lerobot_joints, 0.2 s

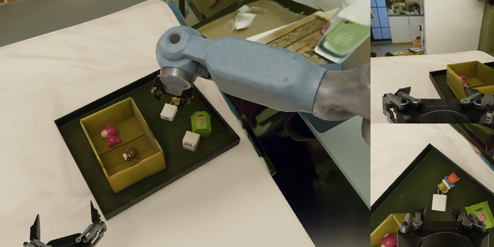R joints -160 -76 120 48 154 -11 64, 725 -97 109, 34 -2 -94, -59 -78 -20, 50. L joints 73 -80 -31 -114 -8 25 5, 536 212 157, 95 -14 -29, -15 -99 -1, 104. Camera 186 104 892, 49 -22 -84, -41 -91 0
{"right_j1.pos": -160.1, "right_j2.pos": -76.5, "right_j3.pos": 119.9, "right_j4.pos": 48.2, "right_j5.pos": 154.0, "right_j6.pos": -10.7, "right_j7.pos": 64.3, "right_grip.pos": 49, "left_j1.pos": 72.8, "left_j2.pos": -79.6, "left_j3.pos": -31.2, "left_j4.pos": -114.2, "left_j5.pos": -8.4, "left_j6.pos": 24.5, "left_j7.pos": 4.9, "left_grip.pos": 100}

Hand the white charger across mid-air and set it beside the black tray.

{"right_j1.pos": -161.1, "right_j2.pos": -76.4, "right_j3.pos": 121.9, "right_j4.pos": 47.2, "right_j5.pos": 153.1, "right_j6.pos": -10.5, "right_j7.pos": 65.2, "right_grip.pos": 49, "left_j1.pos": 72.8, "left_j2.pos": -79.6, "left_j3.pos": -31.2, "left_j4.pos": -114.2, "left_j5.pos": -8.4, "left_j6.pos": 24.5, "left_j7.pos": 4.9, "left_grip.pos": 100}
